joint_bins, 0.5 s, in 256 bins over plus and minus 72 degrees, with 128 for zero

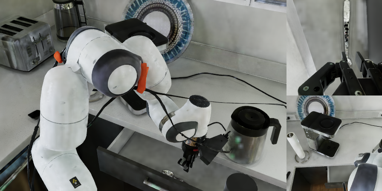R joints -57 12 -4 -144 8 156 -116, 406 221 -41, -1 1 -100, -68 -73 0, 24. Camera 193 -501 909, 4 78 -63, 100 -5 0

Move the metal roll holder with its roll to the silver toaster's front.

135 105 134 122 124 113 203 72
